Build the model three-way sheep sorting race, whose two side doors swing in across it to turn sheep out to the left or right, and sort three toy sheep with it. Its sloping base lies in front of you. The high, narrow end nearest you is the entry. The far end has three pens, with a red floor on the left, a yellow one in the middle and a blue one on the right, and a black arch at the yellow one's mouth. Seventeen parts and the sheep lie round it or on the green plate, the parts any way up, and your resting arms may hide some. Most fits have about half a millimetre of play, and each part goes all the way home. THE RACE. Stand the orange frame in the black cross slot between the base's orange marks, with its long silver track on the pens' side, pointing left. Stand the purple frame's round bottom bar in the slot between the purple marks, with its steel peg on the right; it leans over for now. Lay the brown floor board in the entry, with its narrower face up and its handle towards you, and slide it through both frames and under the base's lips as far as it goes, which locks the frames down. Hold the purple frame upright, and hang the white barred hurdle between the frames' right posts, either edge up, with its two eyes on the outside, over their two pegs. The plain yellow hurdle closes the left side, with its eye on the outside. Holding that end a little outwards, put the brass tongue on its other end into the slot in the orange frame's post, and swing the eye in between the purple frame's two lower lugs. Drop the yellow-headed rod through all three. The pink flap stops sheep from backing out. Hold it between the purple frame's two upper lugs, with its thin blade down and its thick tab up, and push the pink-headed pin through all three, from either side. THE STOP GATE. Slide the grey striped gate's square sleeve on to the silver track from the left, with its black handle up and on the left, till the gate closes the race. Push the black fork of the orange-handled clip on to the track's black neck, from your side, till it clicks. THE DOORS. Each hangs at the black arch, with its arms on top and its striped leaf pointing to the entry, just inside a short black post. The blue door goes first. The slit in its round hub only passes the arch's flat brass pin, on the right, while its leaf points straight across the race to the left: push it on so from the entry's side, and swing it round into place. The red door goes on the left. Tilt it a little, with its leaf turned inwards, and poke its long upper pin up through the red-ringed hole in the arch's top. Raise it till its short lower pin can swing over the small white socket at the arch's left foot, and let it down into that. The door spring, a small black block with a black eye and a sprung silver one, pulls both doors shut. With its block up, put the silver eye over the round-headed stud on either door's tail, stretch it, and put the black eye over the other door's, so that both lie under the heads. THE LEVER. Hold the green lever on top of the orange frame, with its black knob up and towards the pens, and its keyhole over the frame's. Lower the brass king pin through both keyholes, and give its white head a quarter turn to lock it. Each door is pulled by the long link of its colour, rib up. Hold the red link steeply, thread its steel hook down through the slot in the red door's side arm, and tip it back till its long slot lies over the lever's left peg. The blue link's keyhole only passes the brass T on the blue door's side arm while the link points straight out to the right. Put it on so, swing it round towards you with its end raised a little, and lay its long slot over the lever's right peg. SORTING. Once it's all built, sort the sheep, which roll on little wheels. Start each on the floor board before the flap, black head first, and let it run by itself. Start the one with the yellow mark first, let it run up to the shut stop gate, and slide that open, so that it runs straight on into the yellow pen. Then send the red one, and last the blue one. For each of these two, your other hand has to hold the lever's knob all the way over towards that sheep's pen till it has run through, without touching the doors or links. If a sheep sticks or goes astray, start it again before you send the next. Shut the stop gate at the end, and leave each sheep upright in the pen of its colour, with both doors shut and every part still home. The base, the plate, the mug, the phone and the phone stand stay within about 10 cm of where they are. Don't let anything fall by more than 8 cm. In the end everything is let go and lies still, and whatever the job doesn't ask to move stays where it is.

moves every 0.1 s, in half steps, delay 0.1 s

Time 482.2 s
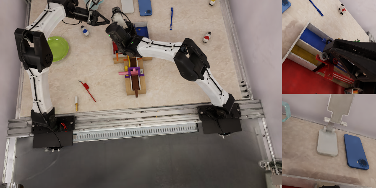C574 R480699402496533594595471514013 L461697398590543498532431435031

R506510499
R506510499
R506506501
R504500501
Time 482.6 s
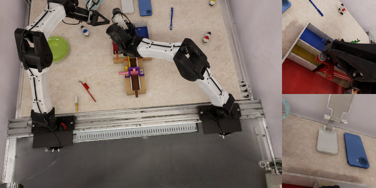C574 R480701402497534594594470514013 L461697398590543498532431435031

R504498503
R504498503
R504498503
hold
